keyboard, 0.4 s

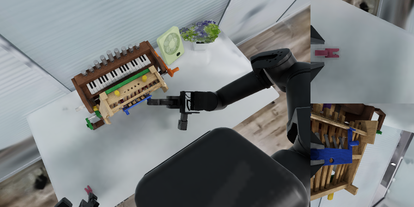R -18 692 230, -98 -19 -6, 20 -91 -35, 18. L -276 779 -164, -36 87 35, 70 1 71, 30. Camera 848, 0 95 31, 100 0 0

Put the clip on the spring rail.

R> a1 r1 w1 k1 x18
